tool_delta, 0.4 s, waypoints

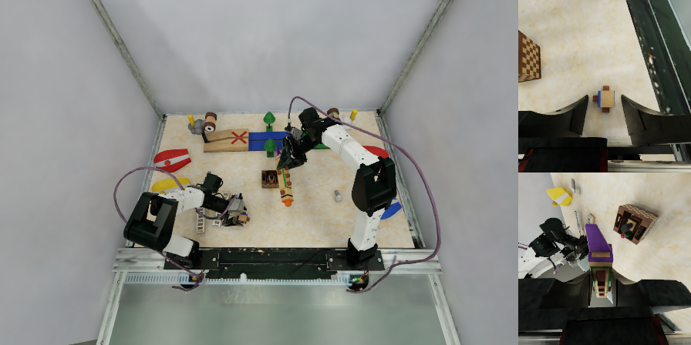R 58 793 469, -70 71 -6, 70 70 11, 31. L -103 942 323, 85 50 -18, -20 -1 -98, 66. Camera 972, -3 87 49, 100 4 0

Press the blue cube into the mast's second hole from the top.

R500501500500500500469 L491498505501500501501
